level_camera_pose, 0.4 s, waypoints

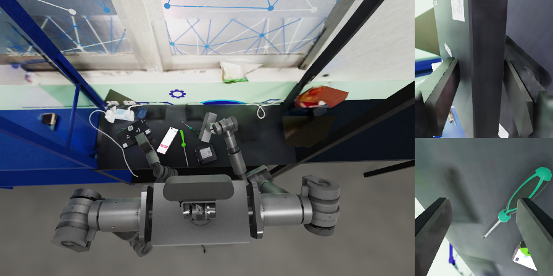R -15 1196 482, -23 89 39, -28 33 -90, 41. L -342 1158 401, -44 54 72, 28 84 -45, 27. Camera 1280, 1 95 33, 100 -1 0
R496799371477589539472533410041 L414789350456554572528584455027

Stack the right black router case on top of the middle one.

R489800369484597520444508417040 L400791346441555559539584461016
